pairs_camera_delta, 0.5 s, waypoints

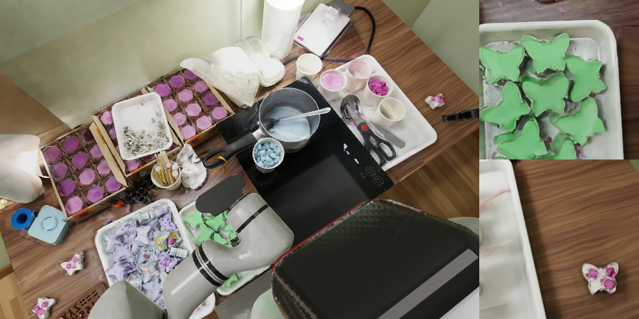R 586 -119 791, -9 -3 100, 97 -25 8, 53. L 24 187 707, 0 32 95, 87 -46 15, 0. Camera 773, 0 -32 -95

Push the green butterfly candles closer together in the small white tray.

R: position x=+0 y=+0 z=+0 grip=-1 | L: position x=-1 y=+9 z=+12 rotation rx=+0.0 ry=-0.1 rz=-0.1
